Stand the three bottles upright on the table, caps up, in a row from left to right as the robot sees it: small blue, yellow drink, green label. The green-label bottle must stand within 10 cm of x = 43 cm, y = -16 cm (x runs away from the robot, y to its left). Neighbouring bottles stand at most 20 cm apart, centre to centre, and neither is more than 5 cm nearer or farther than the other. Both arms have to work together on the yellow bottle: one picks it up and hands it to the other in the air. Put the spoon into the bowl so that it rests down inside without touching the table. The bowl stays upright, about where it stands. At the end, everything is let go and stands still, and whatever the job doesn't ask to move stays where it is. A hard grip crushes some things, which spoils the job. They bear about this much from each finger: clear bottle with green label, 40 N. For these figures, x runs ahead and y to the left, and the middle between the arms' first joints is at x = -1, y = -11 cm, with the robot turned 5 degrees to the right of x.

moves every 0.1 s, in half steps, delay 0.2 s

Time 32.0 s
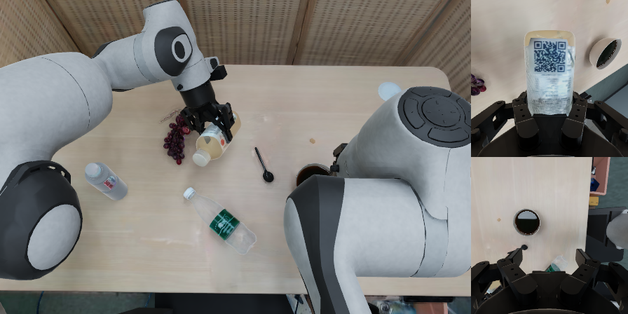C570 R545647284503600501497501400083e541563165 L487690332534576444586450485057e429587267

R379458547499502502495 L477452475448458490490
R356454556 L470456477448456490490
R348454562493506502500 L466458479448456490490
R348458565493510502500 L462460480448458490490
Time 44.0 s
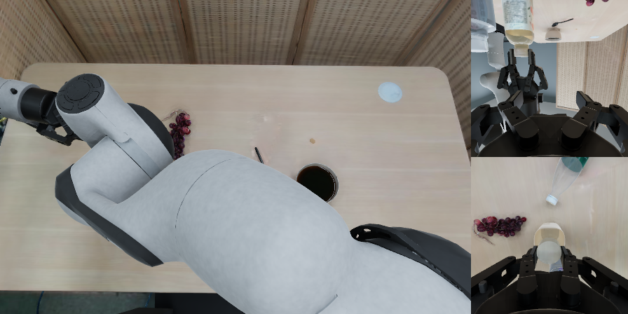C570 R444680310498600501480500402035e523566235 L425661332597504478522500597085e391585260

R496500505496500499532
R492500501496500499525
R488500498494500500517
R487498497494500500509
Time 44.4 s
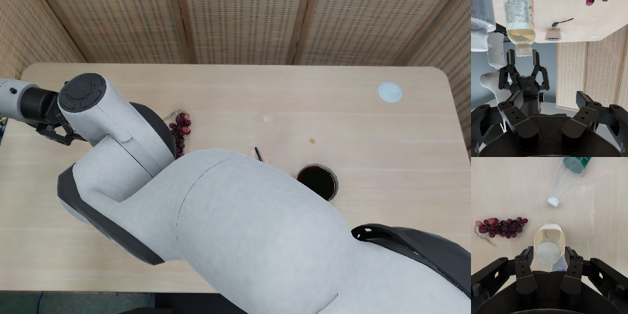C570 R445681311499600501480501402059e523566235 L425660332597504478522500597085e391585260

R487498497
R487498497
R487500497
R487500497
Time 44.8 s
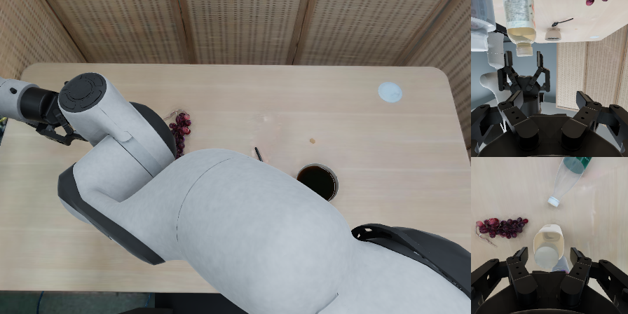C570 R445680311499600501480501402068e523566235 L425661332597504478522500597085e391585260

R490500497
R491500498
R494502498
R497486497
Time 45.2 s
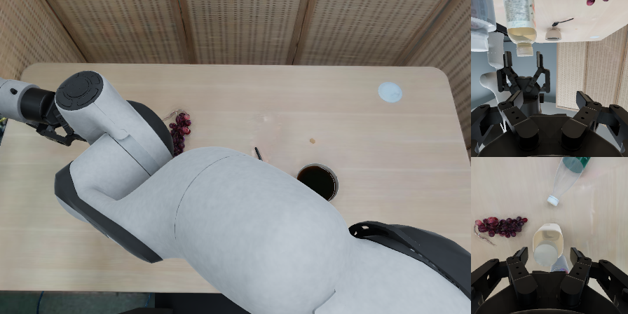C570 R444680310499600500480500402068e523567236 L425661332597504478522500597085e391585260

R500470497
R505432497
R514400496
R559406471498506490500
